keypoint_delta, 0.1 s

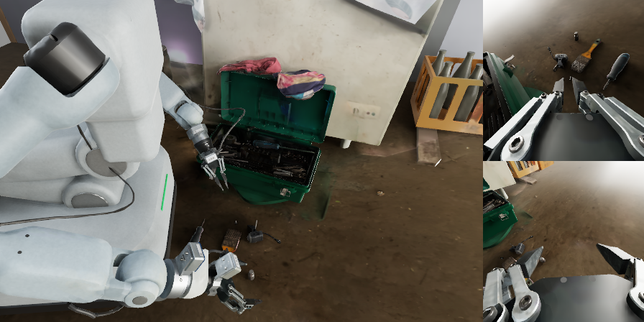R 30 730 373, 76 60 26, 33 -1 -94, 101. L -62 815 781, 45 64 -62, -89 24 -39, 17. Camera 953, 0 66 75, 100 0 0

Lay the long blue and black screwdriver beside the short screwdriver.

L511486518526493508514494511
